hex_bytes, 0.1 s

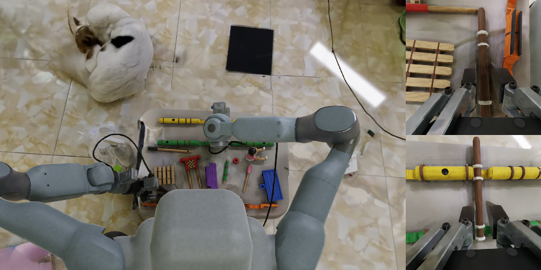R 102 1237 489, 17 92 34, 98 -18 -2, 16. L -140 1265 235, 65 76 -2, 13 -14 -98, 18. Camera 1285, 0 94 35, 100 0 0

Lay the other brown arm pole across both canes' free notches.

800800800800800800D858037FD823800800800D29
